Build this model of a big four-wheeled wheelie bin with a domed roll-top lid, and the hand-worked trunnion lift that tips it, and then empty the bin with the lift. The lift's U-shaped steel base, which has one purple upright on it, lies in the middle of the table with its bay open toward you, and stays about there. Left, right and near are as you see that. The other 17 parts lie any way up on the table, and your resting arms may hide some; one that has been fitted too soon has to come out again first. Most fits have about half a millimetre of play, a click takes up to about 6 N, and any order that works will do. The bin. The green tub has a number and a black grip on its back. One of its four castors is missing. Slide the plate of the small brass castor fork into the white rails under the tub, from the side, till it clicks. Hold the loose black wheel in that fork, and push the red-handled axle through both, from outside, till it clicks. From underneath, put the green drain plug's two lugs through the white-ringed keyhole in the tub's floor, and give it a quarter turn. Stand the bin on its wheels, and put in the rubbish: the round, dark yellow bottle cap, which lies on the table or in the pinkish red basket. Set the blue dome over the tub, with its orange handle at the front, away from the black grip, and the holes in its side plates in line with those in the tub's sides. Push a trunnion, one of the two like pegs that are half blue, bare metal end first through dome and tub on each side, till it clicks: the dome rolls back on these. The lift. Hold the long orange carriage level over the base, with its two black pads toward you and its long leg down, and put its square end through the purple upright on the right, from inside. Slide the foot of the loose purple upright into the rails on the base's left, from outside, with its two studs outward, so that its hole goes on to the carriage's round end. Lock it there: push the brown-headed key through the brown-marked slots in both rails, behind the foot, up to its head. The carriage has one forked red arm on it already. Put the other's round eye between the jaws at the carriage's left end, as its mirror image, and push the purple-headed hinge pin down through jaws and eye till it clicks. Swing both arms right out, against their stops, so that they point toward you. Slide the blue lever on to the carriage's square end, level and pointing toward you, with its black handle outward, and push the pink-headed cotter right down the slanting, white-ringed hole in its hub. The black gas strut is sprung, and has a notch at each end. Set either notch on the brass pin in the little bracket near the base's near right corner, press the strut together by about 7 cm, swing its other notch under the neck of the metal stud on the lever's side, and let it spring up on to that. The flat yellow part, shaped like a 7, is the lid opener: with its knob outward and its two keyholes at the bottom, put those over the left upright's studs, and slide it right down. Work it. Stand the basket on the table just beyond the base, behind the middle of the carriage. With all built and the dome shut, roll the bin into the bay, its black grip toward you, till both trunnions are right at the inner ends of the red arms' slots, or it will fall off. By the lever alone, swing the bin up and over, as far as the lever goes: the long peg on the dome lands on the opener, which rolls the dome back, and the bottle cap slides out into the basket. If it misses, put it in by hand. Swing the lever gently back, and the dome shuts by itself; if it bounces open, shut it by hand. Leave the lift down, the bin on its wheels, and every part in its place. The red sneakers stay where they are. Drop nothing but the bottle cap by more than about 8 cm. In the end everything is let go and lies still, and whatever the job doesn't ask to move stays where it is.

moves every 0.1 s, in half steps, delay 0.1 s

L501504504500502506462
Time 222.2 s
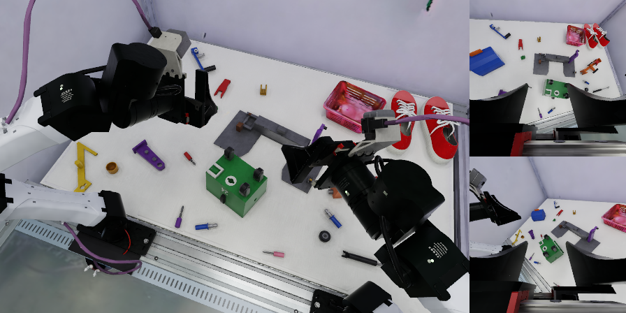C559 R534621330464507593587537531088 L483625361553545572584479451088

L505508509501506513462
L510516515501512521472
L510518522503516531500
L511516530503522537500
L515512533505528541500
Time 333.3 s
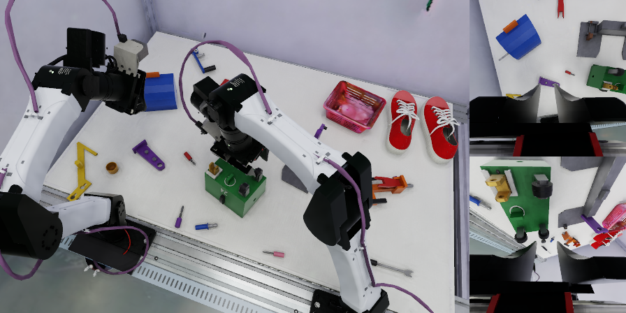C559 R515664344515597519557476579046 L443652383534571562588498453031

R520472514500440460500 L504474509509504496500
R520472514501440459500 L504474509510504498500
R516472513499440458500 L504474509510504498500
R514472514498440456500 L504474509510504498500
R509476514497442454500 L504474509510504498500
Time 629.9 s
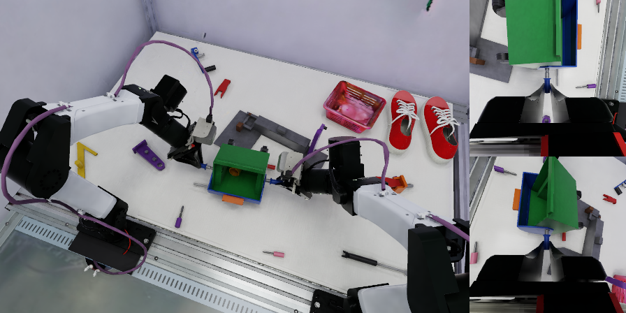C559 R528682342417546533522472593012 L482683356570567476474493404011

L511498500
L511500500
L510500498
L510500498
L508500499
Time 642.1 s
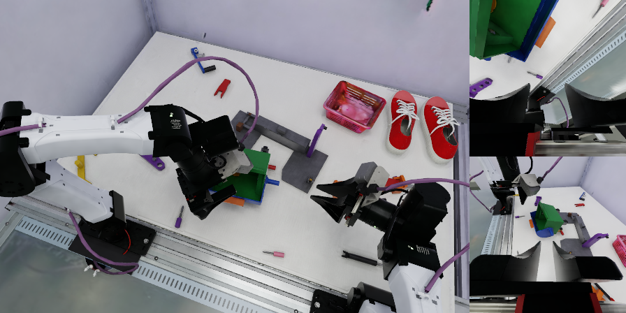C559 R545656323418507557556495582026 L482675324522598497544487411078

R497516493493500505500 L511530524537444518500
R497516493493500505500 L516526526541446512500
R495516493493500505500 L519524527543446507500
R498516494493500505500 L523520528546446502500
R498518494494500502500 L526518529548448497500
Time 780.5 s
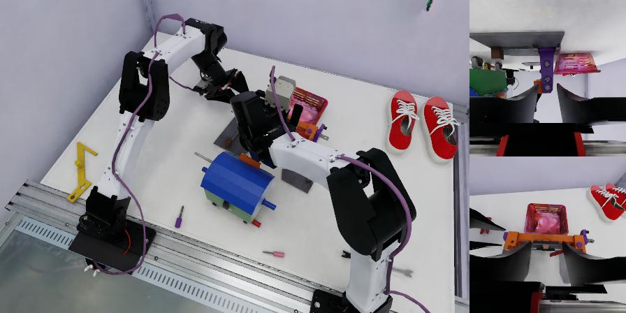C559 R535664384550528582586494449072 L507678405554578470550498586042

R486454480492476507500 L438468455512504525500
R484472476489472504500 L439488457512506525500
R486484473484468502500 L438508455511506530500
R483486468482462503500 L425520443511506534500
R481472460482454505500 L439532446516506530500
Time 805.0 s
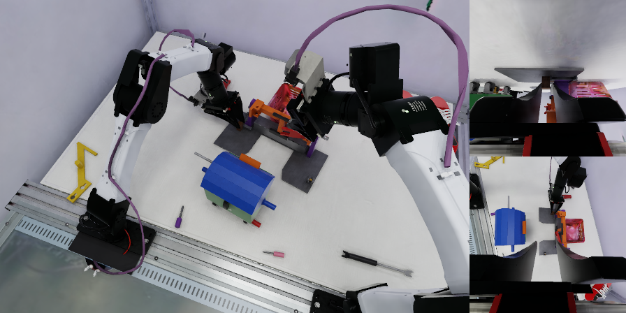C559 R530628352438555556552476582044 L505696400532593479552502585024

R463556469487472464500 L466436517518518495500
R461548472492470462500 L471462498521532499500
R448536470498464460500 L477474490528544500500
R441534469500458460500 L482476492534548500500
R447538467500458460500 L481476496537550501535
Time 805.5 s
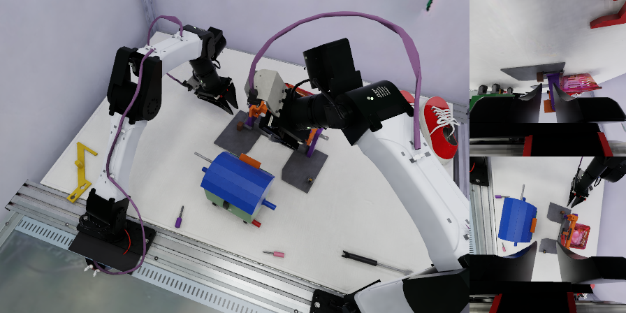C559 R520634348440569541529471591044 L500691408534593488558489581024

R450538465500460460500 L480478497537552501535
R452538463501458459500 L478482498537552503526
R452536458501458459500 L476486498538552505500
R454536458503456458500 L474486499539552507500
R458536456504456460500 L475482503539552507500
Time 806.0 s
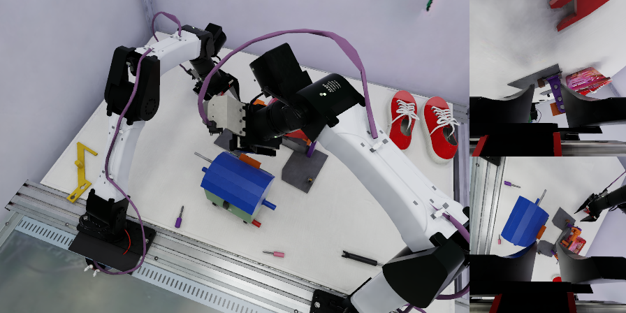C559 R507638343447580528497465594044 L499691412533594500575474561058

R461534453504456460500 L477478507541552508500
R463534452504456460500 L476478509540552510500
R464530451506456459500 L476480509541552512500
R464532450506454459500 L475478514541552512500
R467532446506454459500 L473478513542552514500
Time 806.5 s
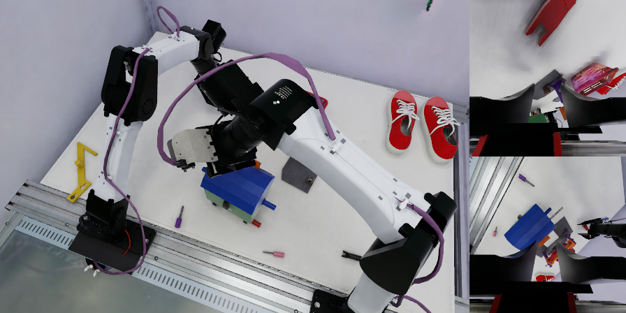C559 R496642336457588519465464587044 L497692417533594513587465534058

R469532446506454459500 L474476516542550514500
R472530444507454461500 L474474516542550516500
R474528443507454461500 L474472521543548518500
R471542451507454461500 L474470523544548520500
R465554458508452460500 L473470525545548522500
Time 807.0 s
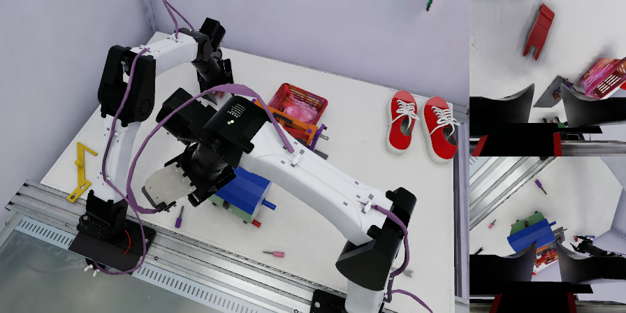C559 R485646326469594513434469569044 L494692423532591527594466501058

R463572469507456461500 L474468523542544520500
R462582478505458464500 L474468521540540521500
R465576488506464470500 L477466517535536519500
R465576488506464472500 L479464517532532518500
R460574485508464476500 L480464514531530518500
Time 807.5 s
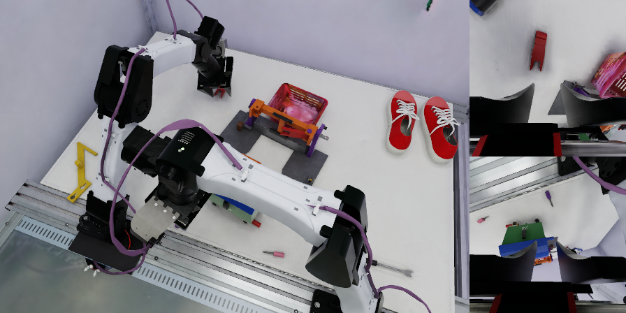C559 R476659322482598510417480552044 L492691428531587537595475479058

R459572483509464477500 L478466510528528517500
R460578479506464476500 L478466510526526518500
R462580478506464476500 L479466512526526518500
R474566482505470479500 L482466509523520515500
R478562481506472481500 L484474508520518514500
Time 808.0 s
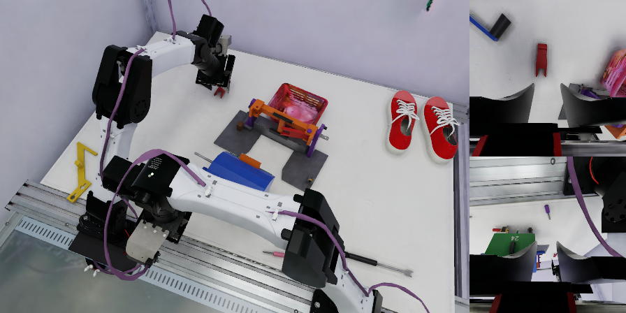C559 R467674319492599510406489532044 L491690433531584545592486464058

R482552481506474483500 L486480508518516513500
R487544483504478483500 L488480507515514511500
R496550484504482483500 L489486504511512511500
R501550487503486484500 L490494502508508510500
R505542490503488486500 L491498499505506509500
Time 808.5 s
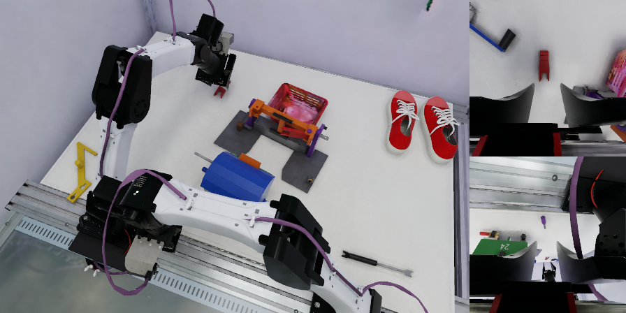C559 R463680318494599512403491522044 L491689436531582549591490459058

R510540488501490485500 L493500498505506507500
R515544488500492483500 L492502497503506507500
R519546488498494484500 L492506497501506508500
R521546488498494484500 L492510495499506509500
R521540488499494485500 L492510495499506509500
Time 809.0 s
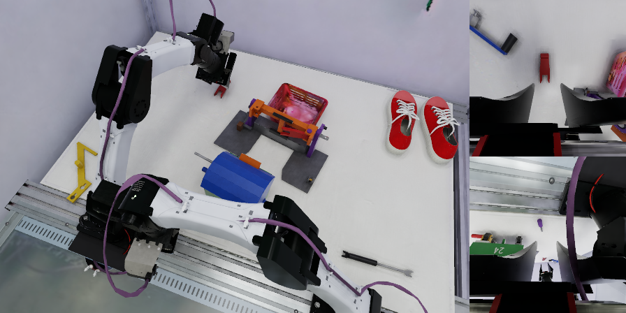C559 R461684318494599513402491519044 L491688437531580550591491458058

R519536488499496485500 L492510495499506509500
R520536490499496485500 L492508495499506509500
R522532490499496485500 L492508495499506509500
R524530489499496485500 L493508494501504508500
R525528488499496485500 L493506494500504506500
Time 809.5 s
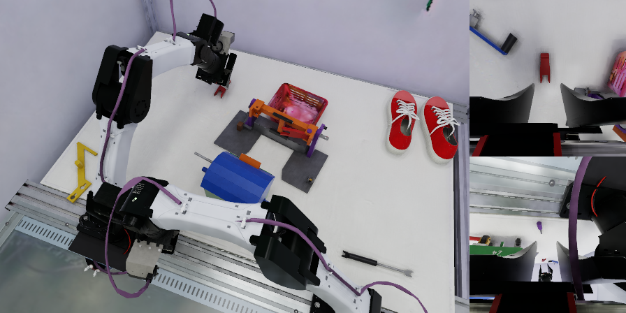C559 R460685318493599513402491519044 L491689437531581550590492458058

R524526489499496485500 L493506494500504506500
R524522489499496485500 L493506494498504507500
R524520489499496485500 L495506493498504507500
R524520489499496485500 L495506493498504507500
R524520489499496485500 L495506493498504505500
R524520489499496485500 L495506493498504505500
R521520488499498485500 L495504493500504504500
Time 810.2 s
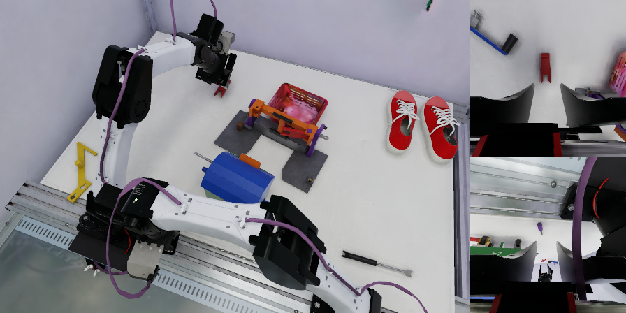C559 R461686318494599513402492518044 L491689437531581550590492457058

R519516488498498488500 L495504493498504505500
R514512491499498492500 L495504493498504505500
R512506493 L495504493500504504500
R509502495 L495504493500504504500
R507498495 L495504493500504504500
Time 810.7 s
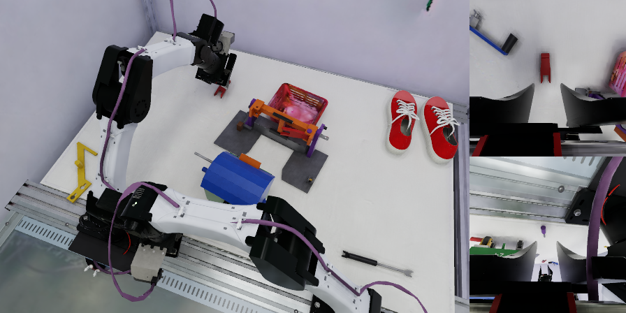C559 R463689317498599513402496517044 L491689437531581550590492457058

R505496496 L495504493498504505500
R505496496 L495504493500504504500
R505496496 L495504493
R505496496 L495504493
R505496496 L495504493
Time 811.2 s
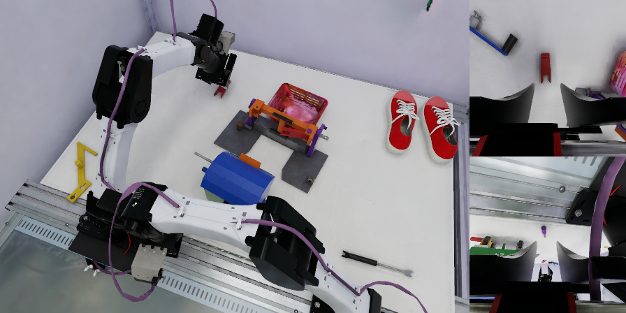C559 R463689317498599513402496517044 L490689437531581550590493457058

R505496496 L495504493
R503496497 L495504493
R503496497 L495504493
R503496497 L495504493
R503496497 L497504493
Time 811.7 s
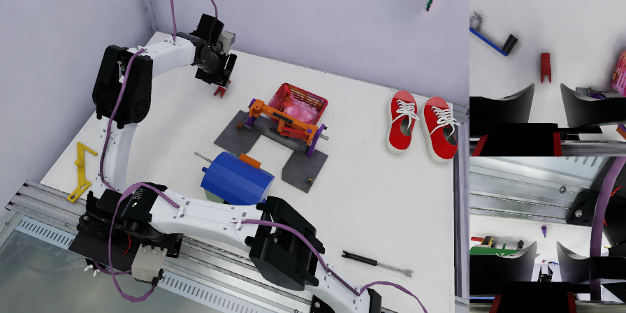C559 R463689317499599513401496517044 L490689437531581550589494456058

R501496497 L498502494
R502496499 L499498496
R502496499 L499496498
R502496499
R502500499499500498494 L500500500496498501494
R504504499499500498494 L501502502495498504494
R504510500 L504506505491498505495
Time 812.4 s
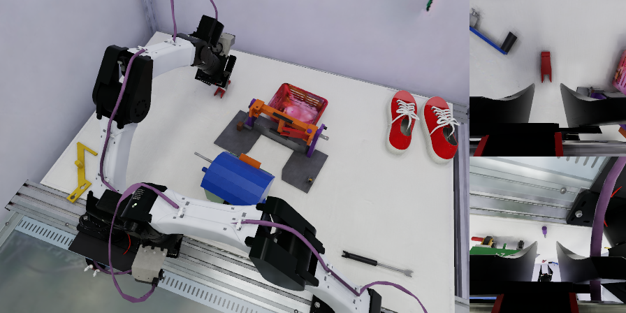C559 R463689317499599513401497517041 L490690436530582549589494456055

R504516500 L506508511491498505500
R505522502499498496500 L509512514488498507500
R503524503 L508516510484498508500
R498524507 L509518512482498509500
R498532507 L507520508480498510500
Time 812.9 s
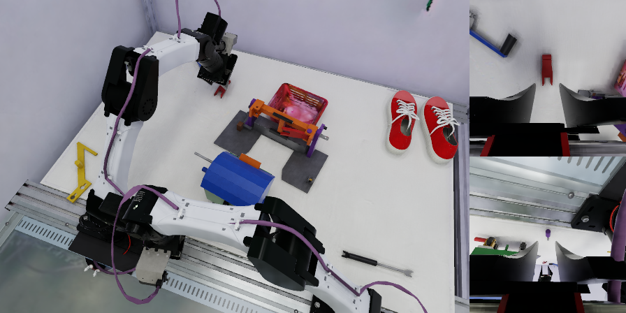C559 R465692316502599512401500516039 L491692439527585546590495456053

R497532510 L505522502482498509500
R493530511 L504524499486498508500
R493522511 L501518491489498504500
R493522511 L502514495493498503500
R494522513 L507510502
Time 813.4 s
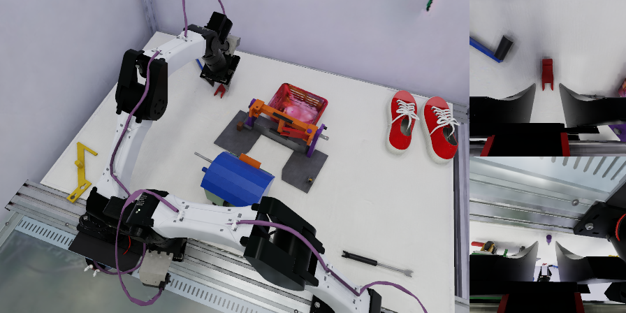C559 R465695316502599512401500515039 L491696441523589539590496457053

R496522512 L508508505
R498522511 L508510505
R500522511 L508512503
R500520511 L511510507
R498518511 L511508507
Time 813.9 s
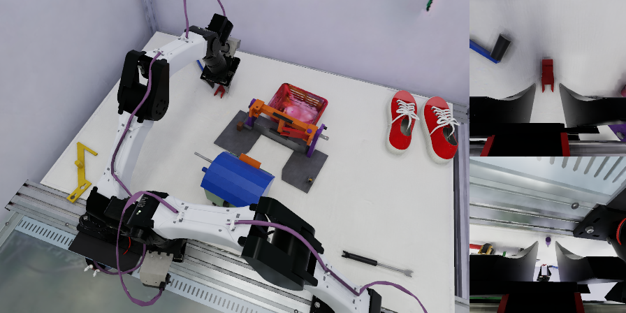C559 R465697316502599512401500515039 L491698441522590538590496457053

R498516511 L510506509
R498514511 L509502507
R500512511 L510498509
R500512511 L510496509
R500512511 L510496509
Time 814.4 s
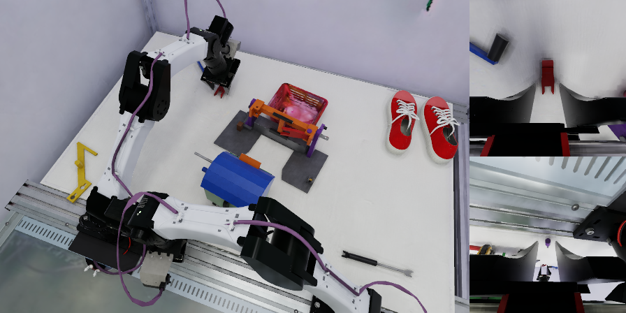C559 R465698316502599512401500515039 L492699441522590538590496457053

R500512511 L508498505
R500512511 L508498505
R500512511 L508498505
R500510511 L508498505
R500506506 L508498505
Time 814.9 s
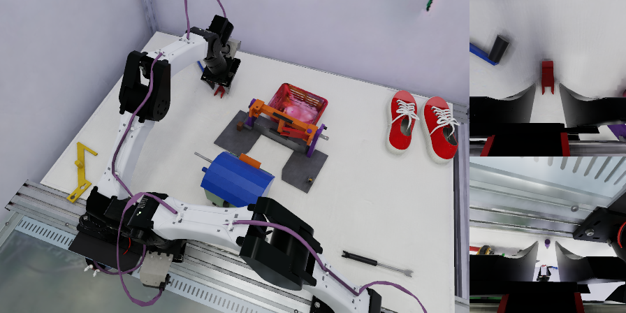C559 R465699316502599512401500515039 L492699441522590538590496457053

R500502506 L508498505
R500498504 L508498505
R501500504 L508498503
R501498504
R501498504
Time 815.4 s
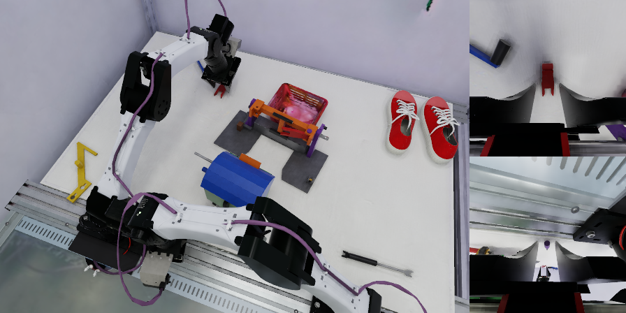C559 R464700317501599512401500515039 L492699442523589539590496457053

R501498504
R501498504
R501498504
R501498504
R501498504
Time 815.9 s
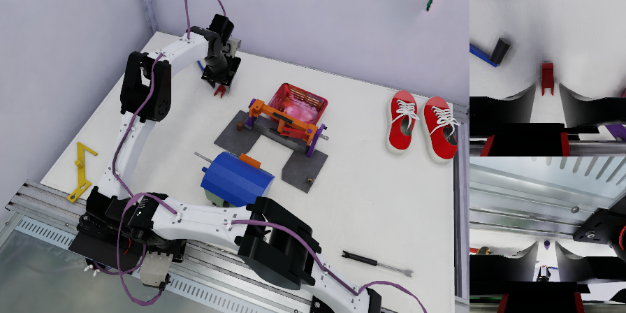C559 R464700317501599512401500515039 L492699442522590538591496458053

R501498504
hold
hold
hold
hold
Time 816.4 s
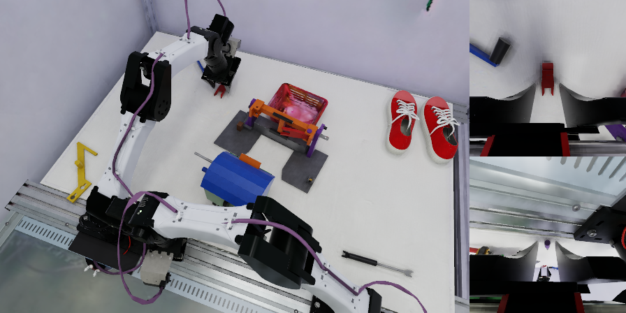C559 R465700317502599512401500515039 L492699442522590538591495458053

hold
R500498500500500500462 L500500500500502500460
R500498500500500500462 L500500500500502500460
R500498500500500500474 L500500500500502500460
R500500500500500500489 L500500500500500500474
R500498500500500500489 L500500500500500500474
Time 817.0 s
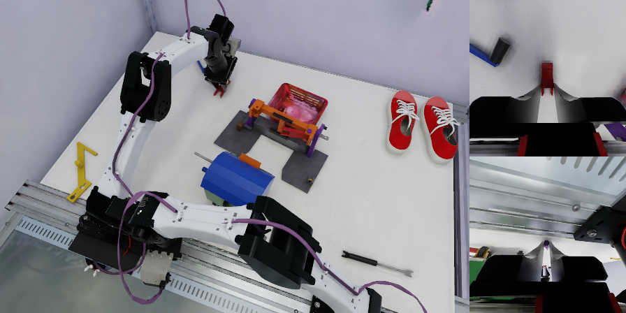C559 R465700317502599512401500515012 L492699442522590538591495458027

R500498500500500500489 L500500500500500500474
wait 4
R500480500
R500462500
R500432500
R500406500
R502410499
R509402496
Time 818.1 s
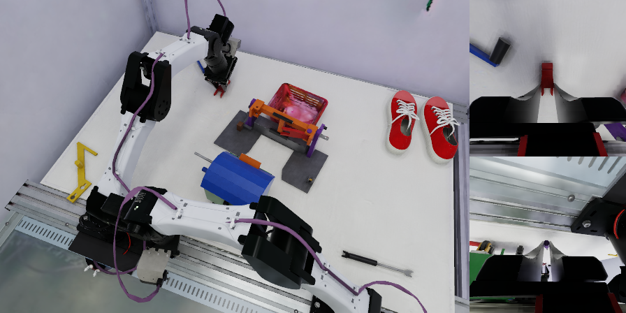C559 R464694318501599512401499515012 L492699442522590538591495458027

R515392494
R515376494
R515368499501500508490
R520370501502500510490
R527376503501498513490
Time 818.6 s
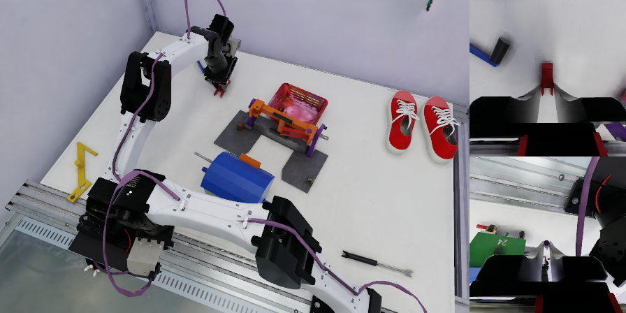C559 R463678318500599513401498515012 L492699442522590538591495458027

R523372510503498520490
R521368516505498526490
R518366519508498531490
R511392513506498528490
R510410520503506531490
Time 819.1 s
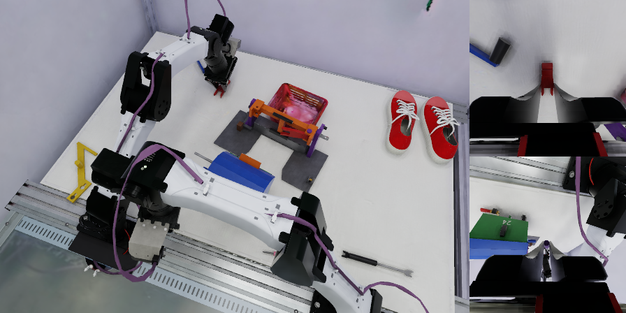C559 R467659323490598517402488516012 L492699442522590538591495458027

R508422527501516536490
R506440538496528540490
R504450545496536544490
R504460545492542546490
R499470543490544547490
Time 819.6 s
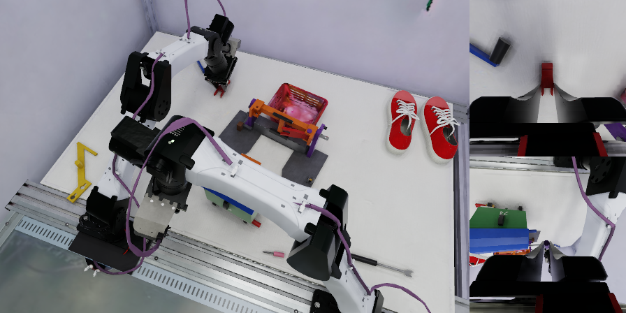C559 R472653331480596518408475529012 L492699442522590538591495458027

R497468542491546548490
R496466544491546550490
R497460544489546551490
R496456546490546553490
R498454546491546555490 L500482500
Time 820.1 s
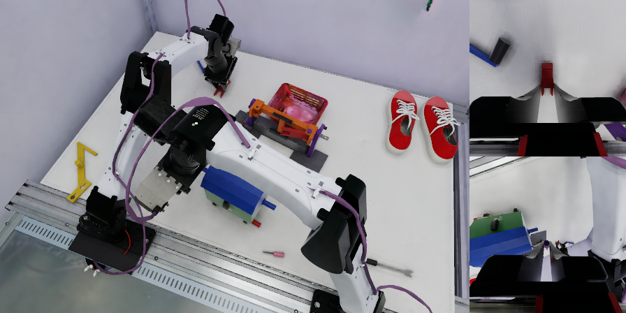C559 R475655340469593520423464552012 L492699442522590538591495458027

R500456545491546555490 L500464500
R502454544491544555490 L506436493500496489490
R498448546493544556490 L512420487501494480490
R500448545493542556490 L516412470499490468490
R499446543493538556490 L523386464499488458490
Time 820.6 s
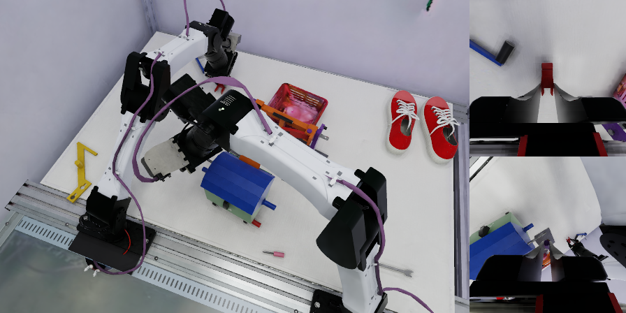C559 R481654351457586525451454574012 L493695441524589538591492460027

R492448531497530548490 L525382469503490458490
R494444530497528548490 L530368478508490452490
R496444529497528548490 L527376475507488450490
R495446526498524546490 L521400471503490456490
R503442531500526549490 L527402469500490451490
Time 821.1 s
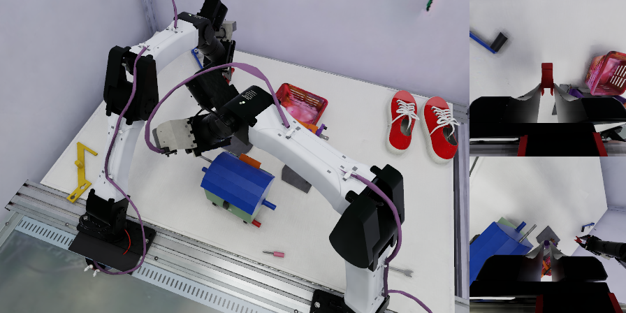C559 R485654357448580530475452584012 L496679435539583539590473467027

R508440538498530552490 L534398470503492445490
R513438540498532556490 L544408470501492440490
R515432546497534561490 L550414475499494436490
R519432544498534563490 L555418477498496432490
R521432543498534563490 L557422474498498432490
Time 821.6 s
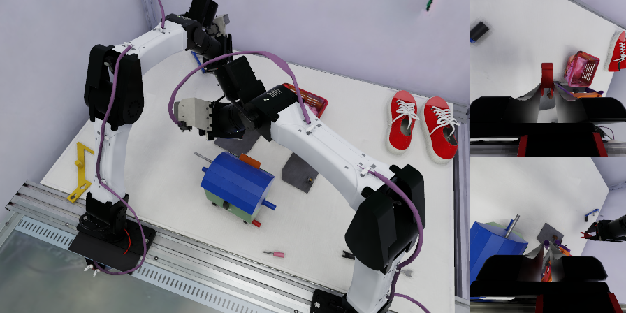C559 R492653364441572538500454589012 L501672430555573539583451474027

R526436546500534562490 L551420466495502431490
R530440546501534559490 L549410460497504430490
R537446546503534559490 L544398451497508430490
R540448545503534559490 L537394445497510430490
R545446541506532560490 L528392434496514433490
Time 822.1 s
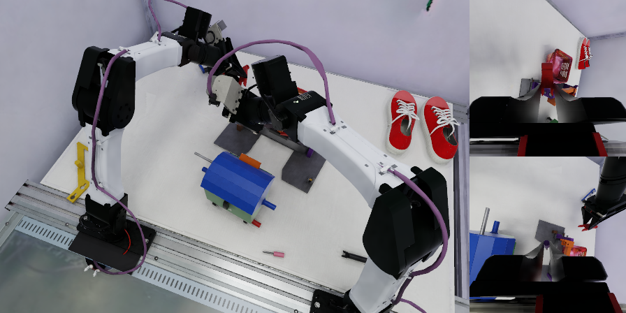C559 R505655373437559550536465586012 L510667422577554534561423484027

R547442540506532560490 L520396424494518434490
R550438535508530561490 L510400413491522437490
R550436530510528560490 L502402405492526439490
R527434520514518548490 L499414425497522452490
R520432514515514546490 L491418420499526458490
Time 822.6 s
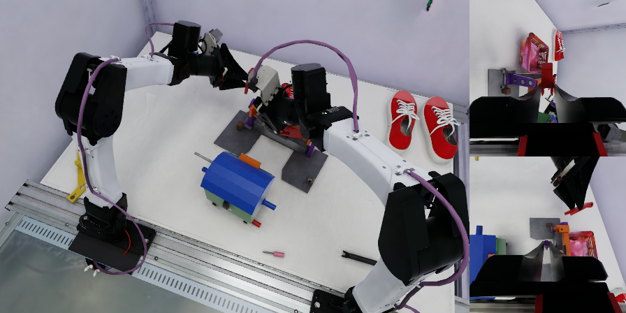C559 R520658378439547563563482575012 L512659409592531524534407491027

R518430513516512543490 L484424414498528460490
R515436507517508539490 L480434413497526465490
R522438507515508535490 L474440403495528465490
R519438506517508532490 L471442400496530467490
R513440501516506530490 L467446395497532469490
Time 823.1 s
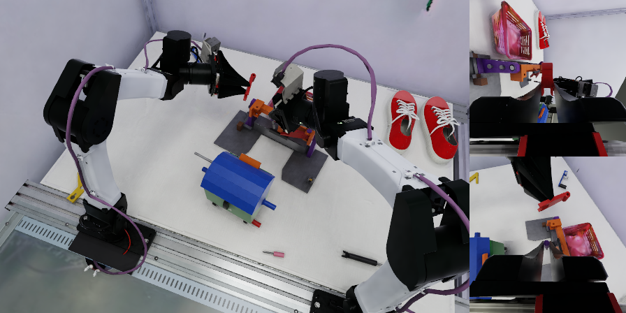C559 R527657380439539569573492568013 L510654396598517512517402496027

R511440500517504528490 L461450391496534474490
R509440501516504526490 L458452390497534475490
R509440501516502526490 L452460386498534477490
R502442499517500521490 L462466412502528482490
R499442498516500520490 L463484414501530485490
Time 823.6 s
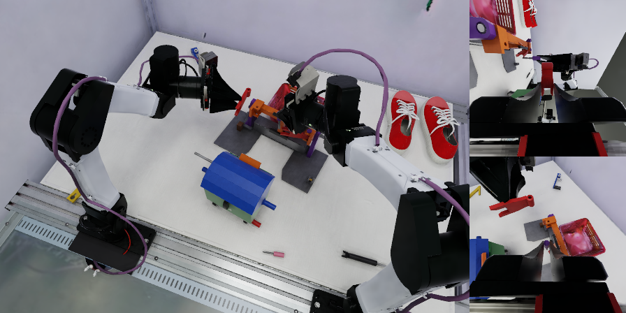C559 R531657380441533573577499563012 L505650380600505495505400503027

R499444496517500517490 L462498412499532487490
R497444497516498515490 L463506420498528490490
R497446497516498515490 L480526454502520493490
R496446500518496513490 L502542493506512493490
R495448498518498513490 L515568518505508496490
